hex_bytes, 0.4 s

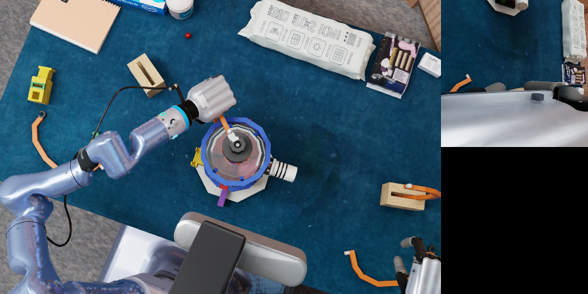R 374 1079 -39, -34 76 55, 30 -47 83, 23, tips -23 84 132, -28 125 132, -29 84 76, -47 87 73, -63 88 64. L -17 1190 297, 5 100 -7, 88 -1 47, 9, tips 31 92 130, 36 121 128, 36 85 76, 53 87 71, 71 91 66. Camera 1363, 0 99 17, 100 0 0

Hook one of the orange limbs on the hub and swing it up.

800800800800800800B4C8008008008008008008008008008008008008008008007917FF7DC7F78CB7FDFFF800800800800800800800800800800800800800800800
